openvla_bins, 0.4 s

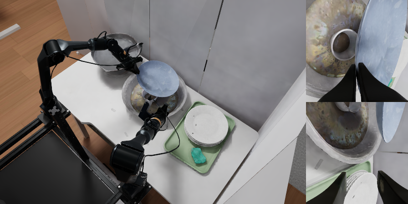R 49 59 1196, 30 -27 91, 41 -83 -38, 41. L -85 -163 1304, 55 53 64, 82 -19 -55, 4. Camera 1198, 0 -55 -83

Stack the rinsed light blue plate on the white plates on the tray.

122 123 128 136 129 121 101 154 153 127 124 146 139 0
